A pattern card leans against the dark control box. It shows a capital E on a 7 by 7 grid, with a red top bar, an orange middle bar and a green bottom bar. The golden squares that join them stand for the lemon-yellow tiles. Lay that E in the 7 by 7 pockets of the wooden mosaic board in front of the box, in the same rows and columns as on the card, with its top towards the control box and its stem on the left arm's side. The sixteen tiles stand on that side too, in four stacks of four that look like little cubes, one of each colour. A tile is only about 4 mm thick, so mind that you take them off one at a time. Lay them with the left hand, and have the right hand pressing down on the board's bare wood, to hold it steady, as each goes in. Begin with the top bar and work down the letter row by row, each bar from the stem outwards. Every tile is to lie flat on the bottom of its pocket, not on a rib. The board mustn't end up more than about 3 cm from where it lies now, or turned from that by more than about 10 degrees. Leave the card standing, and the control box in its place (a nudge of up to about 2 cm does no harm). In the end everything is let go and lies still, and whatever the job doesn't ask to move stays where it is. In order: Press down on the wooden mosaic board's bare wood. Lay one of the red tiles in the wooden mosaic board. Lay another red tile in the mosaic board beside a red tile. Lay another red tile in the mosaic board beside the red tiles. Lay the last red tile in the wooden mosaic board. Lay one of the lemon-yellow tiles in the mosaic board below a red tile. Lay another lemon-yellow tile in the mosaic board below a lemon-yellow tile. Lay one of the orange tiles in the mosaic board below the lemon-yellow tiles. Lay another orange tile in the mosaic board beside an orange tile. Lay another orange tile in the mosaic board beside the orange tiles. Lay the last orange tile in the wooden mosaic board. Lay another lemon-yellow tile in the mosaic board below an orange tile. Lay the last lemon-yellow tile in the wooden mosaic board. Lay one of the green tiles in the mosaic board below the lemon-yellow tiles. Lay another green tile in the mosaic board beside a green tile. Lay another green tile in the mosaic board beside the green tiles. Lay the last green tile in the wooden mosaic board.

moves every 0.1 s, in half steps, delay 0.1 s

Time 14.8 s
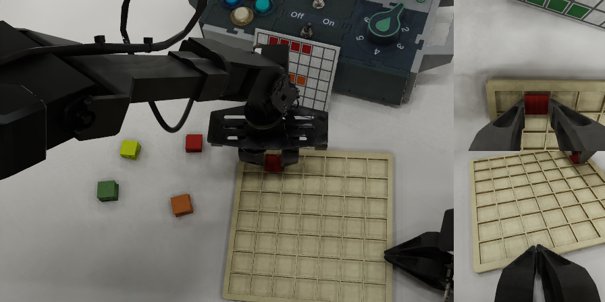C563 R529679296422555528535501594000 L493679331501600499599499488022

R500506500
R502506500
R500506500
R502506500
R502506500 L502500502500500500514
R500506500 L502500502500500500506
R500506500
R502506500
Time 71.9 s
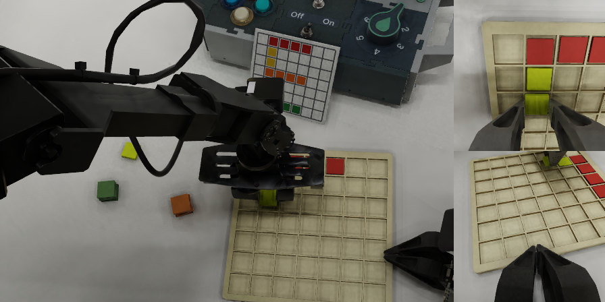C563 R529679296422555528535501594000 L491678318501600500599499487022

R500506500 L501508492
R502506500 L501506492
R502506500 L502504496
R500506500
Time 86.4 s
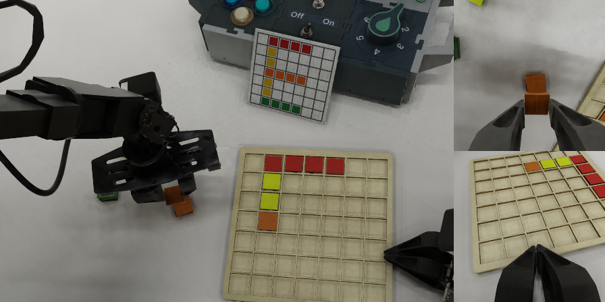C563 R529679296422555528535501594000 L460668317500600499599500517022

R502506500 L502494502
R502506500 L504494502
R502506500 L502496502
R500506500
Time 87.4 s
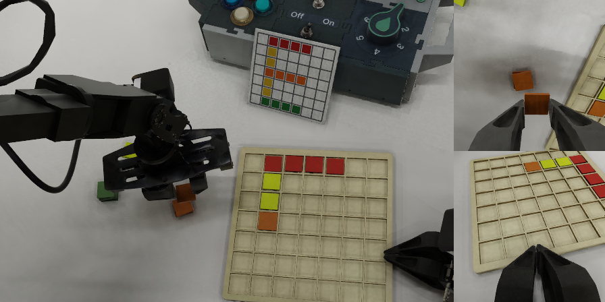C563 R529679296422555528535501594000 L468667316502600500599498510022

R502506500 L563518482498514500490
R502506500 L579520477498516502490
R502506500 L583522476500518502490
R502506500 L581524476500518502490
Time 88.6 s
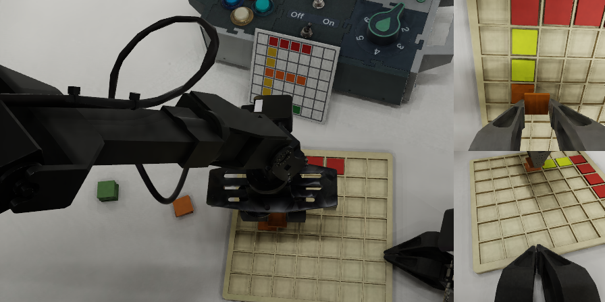C563 R529679296422555528535501594000 L495675309501600499599499489022

R502506500 L514510493
R502506500 L510512495
R502506500 L506516498
R500506500 L504518500
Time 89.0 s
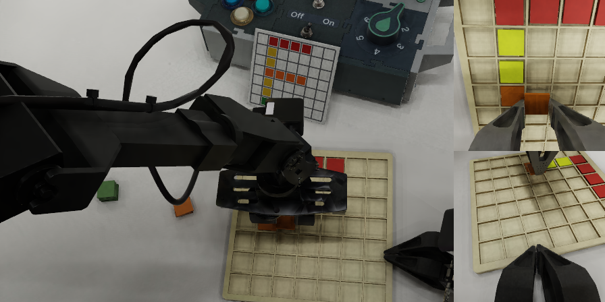C563 R529679296422555528535501594000 L497677309501600499599499487022

R502506500 L506516502
R502506500 L504512500
R502506500 L502506498
R502506500 L502504498
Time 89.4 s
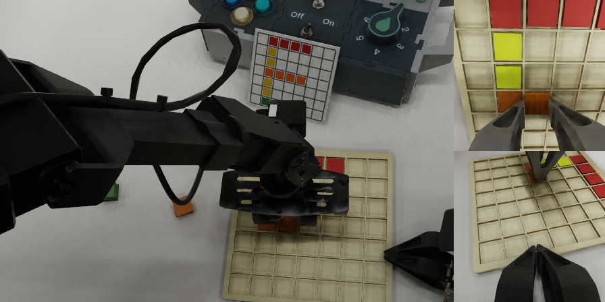C563 R529679296422555528535501594000 L498678309501600499599499487022

R502506500 L502504498
R502506500 L502504498
R500506500 L500504496
R502506500 L500504496
R502506500 L500504496
R502506500
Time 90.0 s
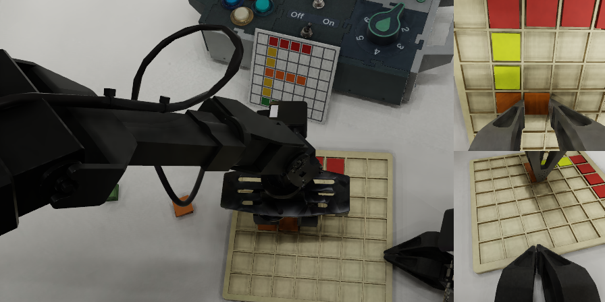C563 R529679296422555528535501594000 L498679309501600500599499487022

R502506500
R502506500
R502506500
R502506500
R502506500
R502506500
R502506500
R502506500
R502506500
R502506500
R502506500
R502506500
R500506500 L498500500500502500514
R502506500 L500500500500502498506
R502506500
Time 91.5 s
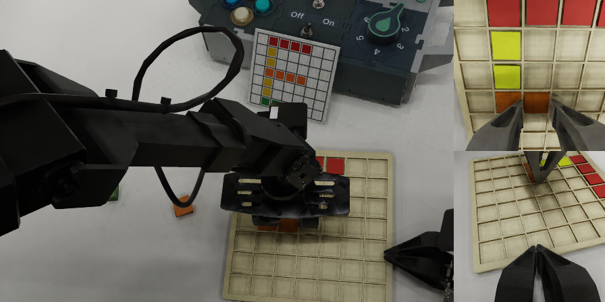C563 R529679296422555528535501594000 L498679309501600499599499487031

R502506500
R502506500
R502506500
R502506500
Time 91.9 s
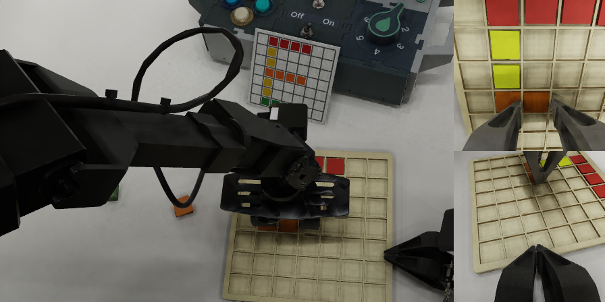C563 R529679296422555528535501594000 L498679309501600499599499486028

R500506500 L498488500
R502506500 L500478502
R502506500 L474466508500488500520
R502506500 L449462514500476500520
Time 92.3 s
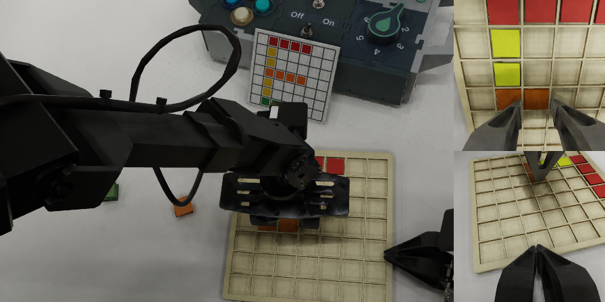C563 R529679296422555528535501594000 L497676308501600499599499487036

R500506500 L447468516500476500511
R500506500 L437480516500476500500
R502506500 L431486515500476500500
R502506500 L419490518500472500500
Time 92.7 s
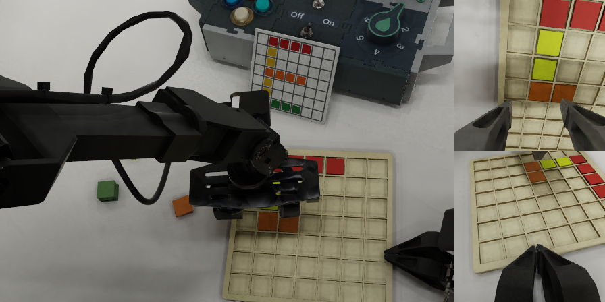C563 R529679296422555528535501594000 L486673310501600499600499500047

R502506498 L417496522502472500500
R500506500 L417504520502474500500
R502506500 L423508517502476500500
R502506500 L445506512500484500500
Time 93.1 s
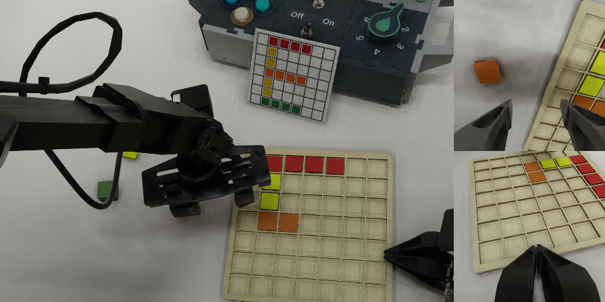C563 R529679296422555528535501594000 L472673314501600499599499517047

R502506500 L457510511500484500500
R502506500 L463514509500486500500
R502506500 L463516509500484500500
R502506500 L466518506500486500500
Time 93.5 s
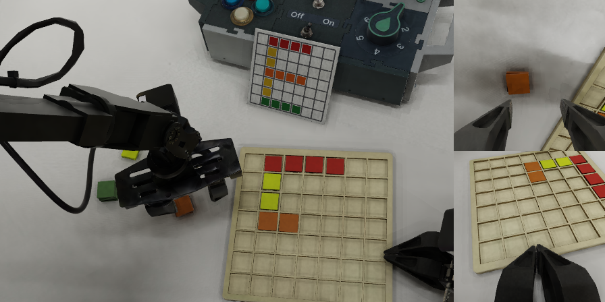C563 R529679296422555528535501594000 L465674316501600500597499525047

R502506500 L472518504500488500500
R502506500 L476516500498490500500
R502506500 L482512499498494500500
R500506500 L490514501
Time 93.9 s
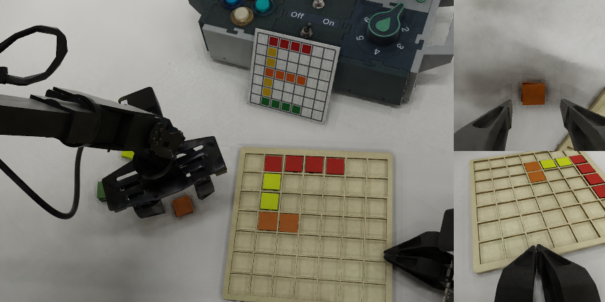C563 R529679296422555528535501594000 L461676317502600501595498530047

R502506500 L496518500
R502506500 L498520502
R502506500 L500518506
R502506500 L500512506
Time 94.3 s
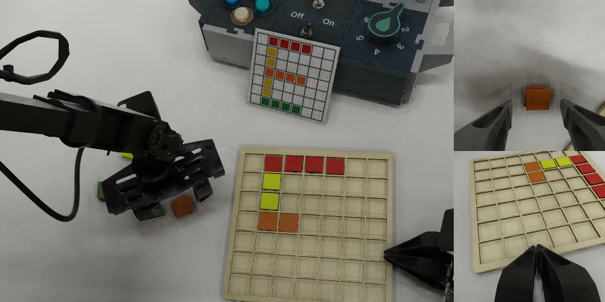C563 R529679296422555528535501594000 L461679316501600500595499530047

R500506500 L500508506
R502506500 L503504508
R502506500 L503502508
R502506500 L503502508
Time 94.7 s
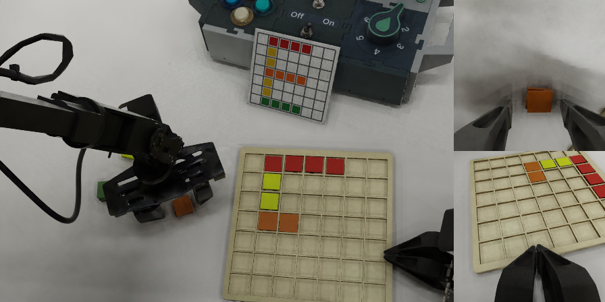C563 R529679296422555528535501594000 L461679316501600499595499530047

R502506500 L503502508
R500506500 L503500508
R502506500 L500500504
R502506500
R502506500
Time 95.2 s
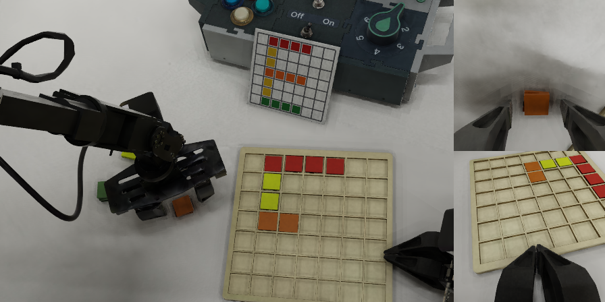C563 R529679296422555528535501594000 L461680317501600500595499531047

R502506500
R502506500
R502506500
R502506500 L500500500500500500467
R502506500 L500500500500500500467
R502506500 L500500500500500500479
R500506500 L500500500500500500492
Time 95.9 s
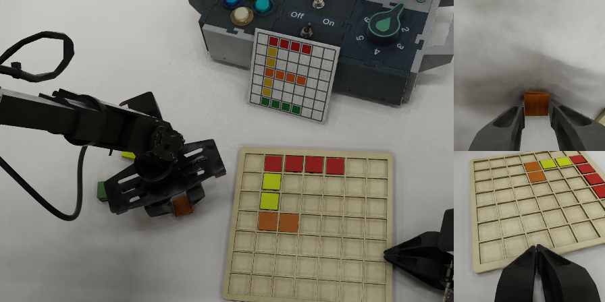C563 R529679296422555528535501594000 L461680317501600500595499531022

R502506500 L500500500500500500492
R502506498 L500500500500500500492
R502506500 L500490500
R502506500 L500482500
R502506500 L500448502
R500506500 L500418502
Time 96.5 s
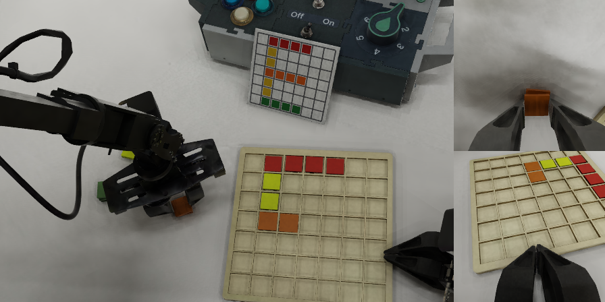C563 R529679296422555528535501594000 L461677317501600499595499531022

R502506500 L502436502
R502506498 L502468502
R502506500 L502490502
R502506500 L502494504
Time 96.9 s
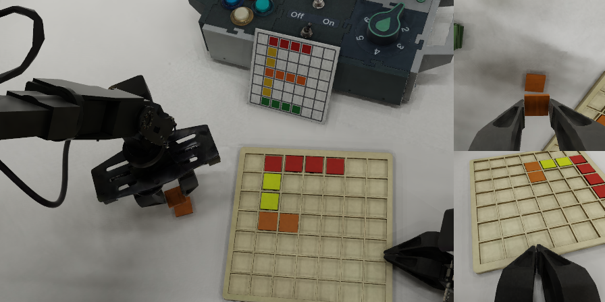C563 R529679296422555528535501594000 L461669317501600499595499531022

R502506500 L502494504
R502506500 L502498502
R502506500
R502506500
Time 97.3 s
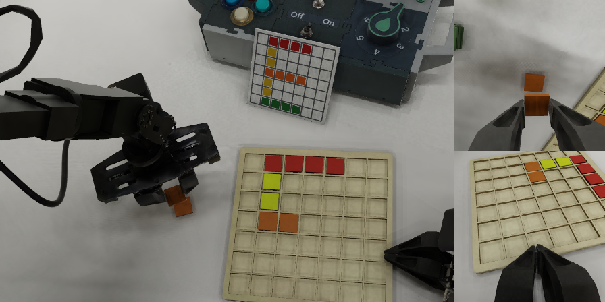C563 R529679296422555528535501594000 L461669317501600500595499531022

R502506500
R502506500 L528500494500510500490
R502506500 L555500488500520500490
R502506500 L579504481500526500490
R502506500 L585510478498526502490
R502506500 L571512479498522502490
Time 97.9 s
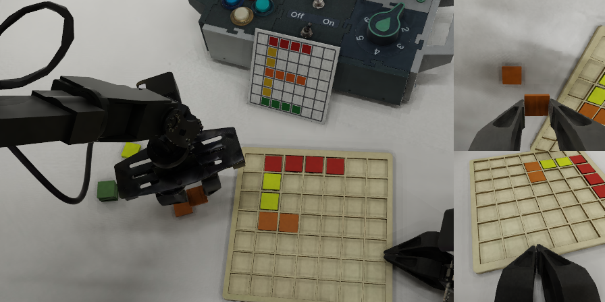C563 R529679296422555528535501594000 L472669315502600500598498519022

R500506500 L571514481498520502490
R502506500 L575516481498518502490
R502506500 L579518479500520502490
R502506500 L579518479500522500490
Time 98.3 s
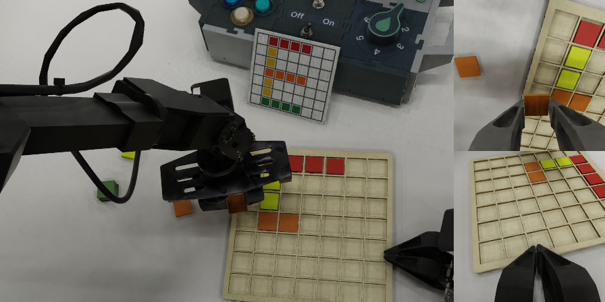C563 R529679296422555528535501594000 L485671312501600500600499508022

R502506500 L577520479500522500490
R502506500 L567520481498520502490
R502506500 L545514485498512502490
R502506500 L537512487500512500490
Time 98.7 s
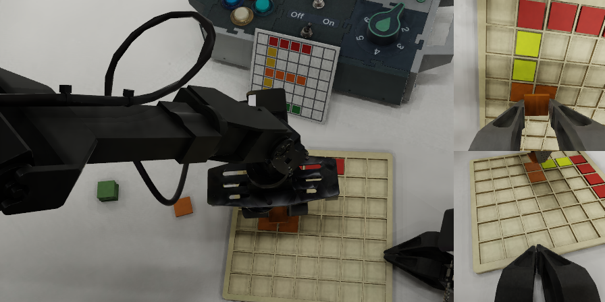C563 R529679296422555528535501594000 L497673310501600499600499496022

R500506500 L533514490500512500490
R502506500 L533514490500512500490
R502506498 L531512490500512500490
R502506500 L523510490500512502490
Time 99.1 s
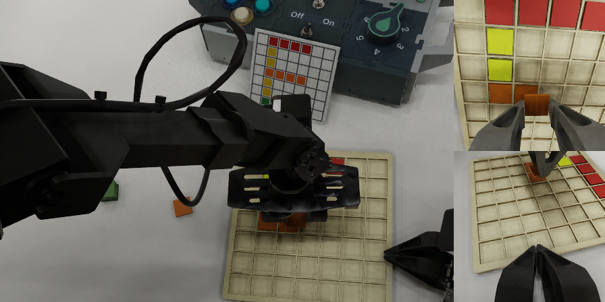C563 R529679296422555528535501594000 L502675309502600499600498491022

R502506500 L519510491500510502490
R502506500 L514512495500508500490
R502506500 L510516497
R502506500 L508518499
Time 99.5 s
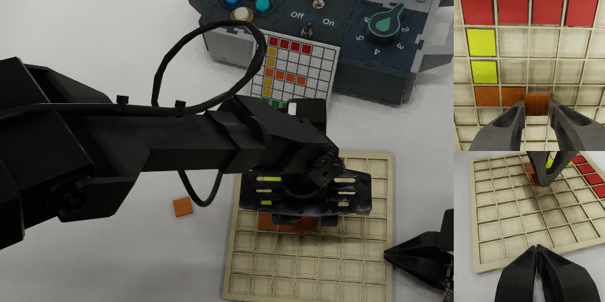C563 R529679296422555528535501594000 L504677308501600499599499488022

R502506500 L506516500
R502506500 L504510500
R502506500 L504506498
R502506500 L502504498
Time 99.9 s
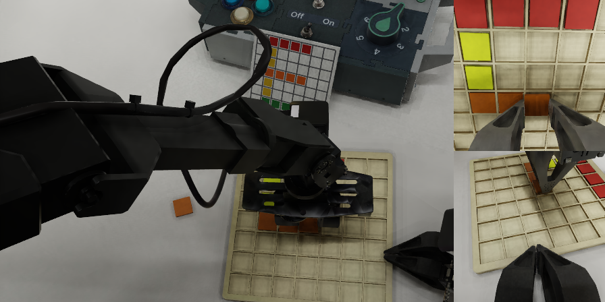C563 R529679296422555528535501594000 L504678308501600499599499488022

R502506500
R502506500
R502506500
R502506500
R502506500
R502506500
R502506500
R502506500
R502506500
R502506500 L500500500500500502514
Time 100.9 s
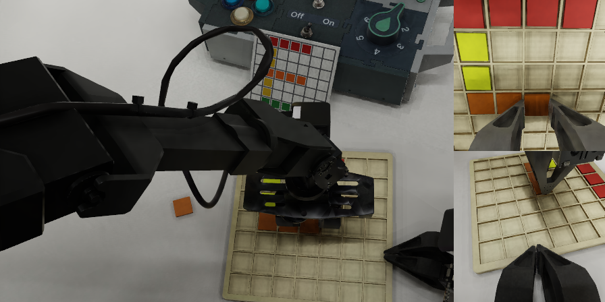C563 R529679296422555528535501594000 L505679308501600499599499487022

R502506500 L500500500500500502506
R502506500
R502506500
R502506500
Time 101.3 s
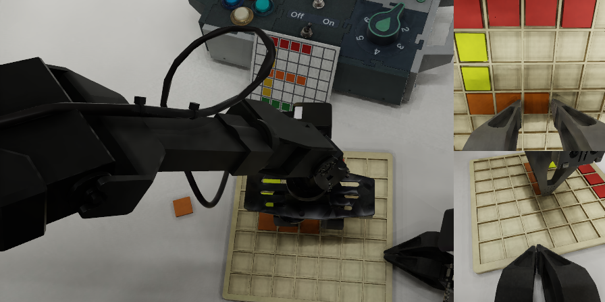C563 R529679296422555528535501594000 L505679308501600499599499486028

R500506500
R502506500
R502506500 L500490500
R502506500 L500480498
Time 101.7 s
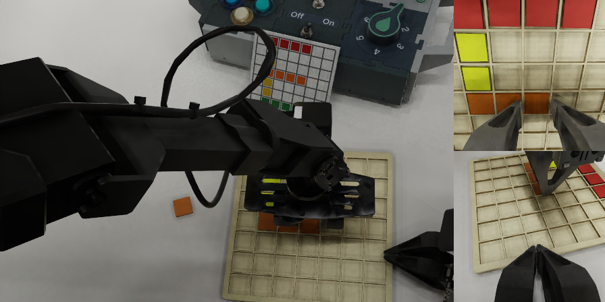C563 R529679296422555528535501594000 L505679308500600499599500486028

R502506500 L476468506500492498520
R502506500 L451458511502484498520
R502506500 L451470509500484498512
R502506500 L437482510500484500500
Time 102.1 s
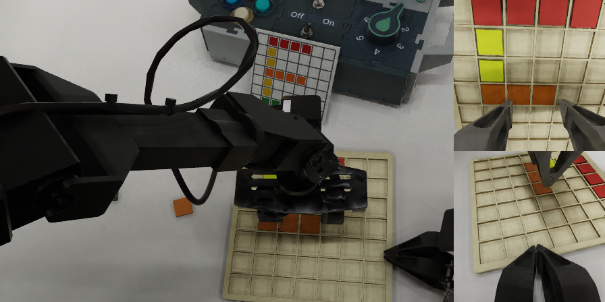C563 R529679296422555528535501594000 L500673309501600500600499492047

R502506500 L424488509498484500500
R502506500 L421488511500484500500
R502506500 L417492514500484500500
R502506500 L414500510500486500500
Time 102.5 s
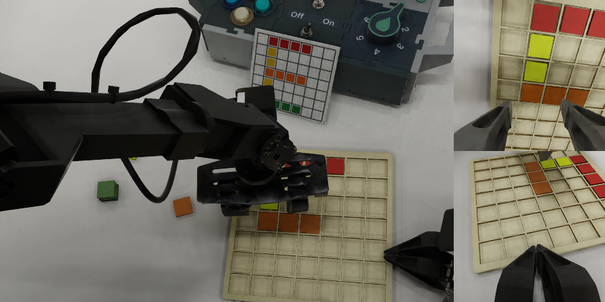C563 R529679296422555528535501594000 L489672312501600500600499501047

R502506500 L410502510498486500500
R502506500 L408508510498484500500
R502506500 L412514510500482500500
R502506500 L420516507500484500500
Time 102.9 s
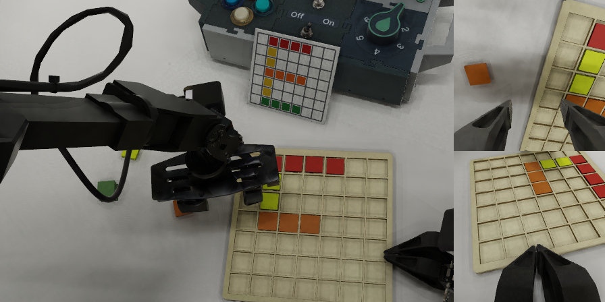C563 R529679296422555528535501594000 L474673315501600500599499511047

R502506500 L446510502498490500500
R502506500 L454514499498490500500
R502506500 L460518497498490500500
R502506500 L458520497498490500500
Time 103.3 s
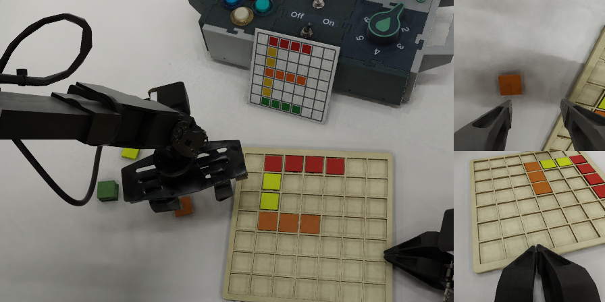C563 R529679296422555528535501594000 L467675317502600501599498517047

R502506500 L460520495498492502500
R502506500 L465518492496492502500
R500506500 L471516492496494502500
R502506500 L481518491
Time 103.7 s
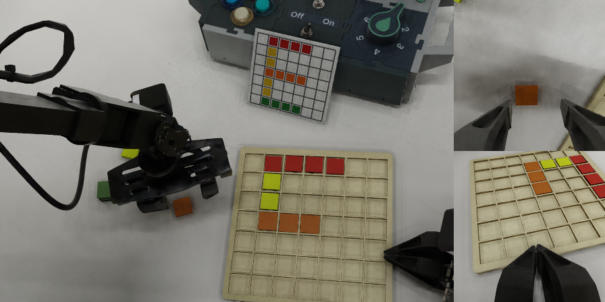C563 R529679296422555528535501594000 L463677318502600501598498521047

R502506500 L487522491
R502506500 L491522493
R502506500 L492520495
R502506500 L492514497
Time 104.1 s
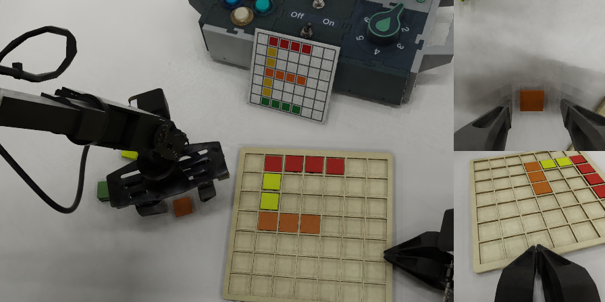C563 R529679296422555528535501594000 L462680317501600500598499522047

R502506500 L494508498
R502506500 L494506500
R502506500 L494504500
R502506500 L494504498
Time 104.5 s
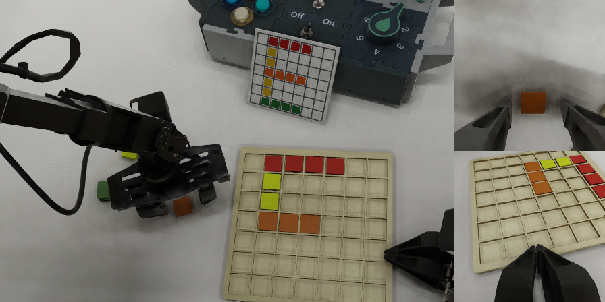C563 R529679296422555528535501594000 L462680317501600500598499522047

R502506500 L494502498
R502506500 L494502498
R502506500 L496502498
R502506500 L498502498
R502506500 L498502496
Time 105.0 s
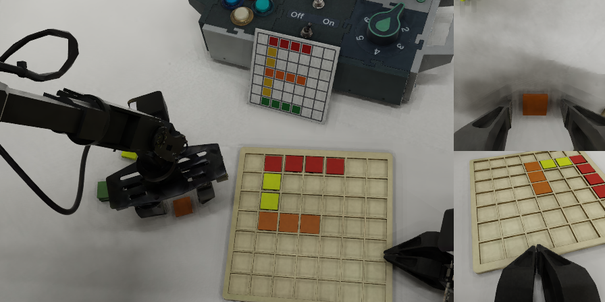C563 R529679296422555528535501594000 L461681317501600500598499522047

R502506500
R502506500
R502506500 L500500498500500500467
R502506500 L500500498500500500467
R502506500 L500500498500500500479
R502506500 L498500498500500500492
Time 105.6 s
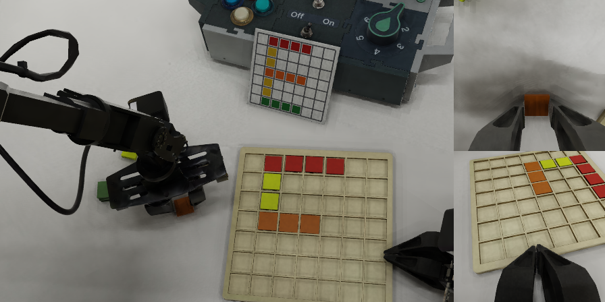C563 R529679296422555528535501594000 L461681317501600500598499522022

R502506500 L500500498500500500492
R502506500 L500500498500500500492
R502506500 L498492498
R502506500 L498482498
R502506500 L518458497
R502506500 L536440494
R502506500 L534452496
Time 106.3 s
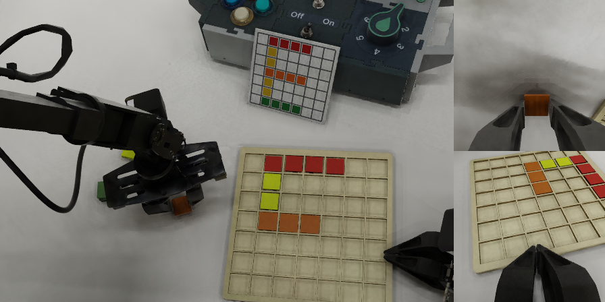C563 R529679296422555528535501594000 L462676316500600499597500523022

R502506500 L526474504
R502506500 L513488511
R502506500 L511492513
R502506500 L511492513
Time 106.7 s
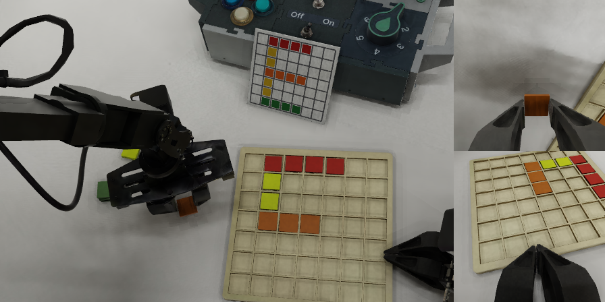C563 R529679296422555528535501594000 L464673315500600498598500522022

R502506500 L511492511
R502506500 L511494509
R502506500 L506496506
R502506500 L504498502
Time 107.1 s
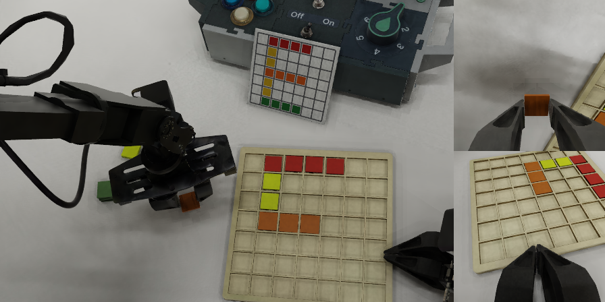C563 R529679296422555528535501594000 L465672316501600499598499522022

R502506498
R502506500
R502506500
R502506500
R502506500
R502506500 L528496496500510500490
R502506500 L557492488500518500490
R502506500 L579494483500520500490
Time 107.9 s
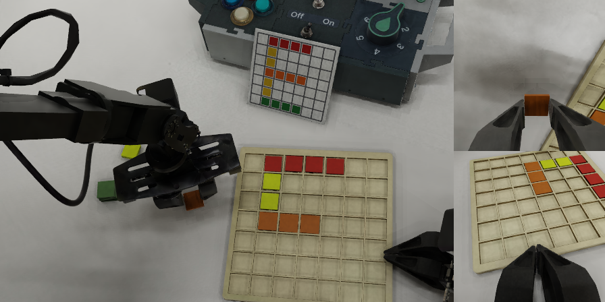C563 R529679296422555528535501594000 L470671316501600500598499518022

R502506500 L583500480498518500490
R500506500 L573504483498516500490
R502506500 L571506483498514500490
R502506498 L575510481498514502490
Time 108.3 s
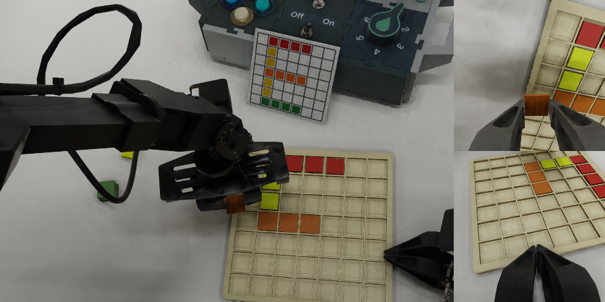C563 R529679296422555528535501594000 L484671313502600500600498508022

R502506500 L579512481498516502490
R502506500 L553510486500512502490
R502506500 L551512488500512502490
R502506500 L557514488500512502490
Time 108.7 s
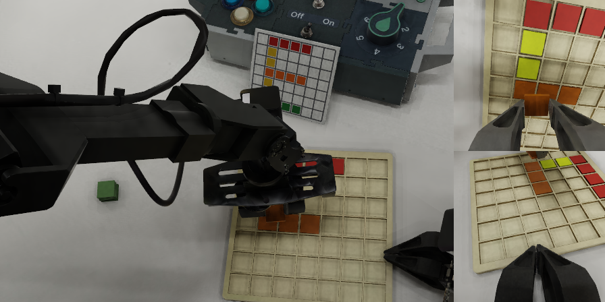C563 R529679296422555528535501594000 L495672310502600500600498500022

R502506500 L565514485500514500490
R502506500 L547512487500512500490
R502506500 L536514492498510502490
R502506500 L532514494498508502490
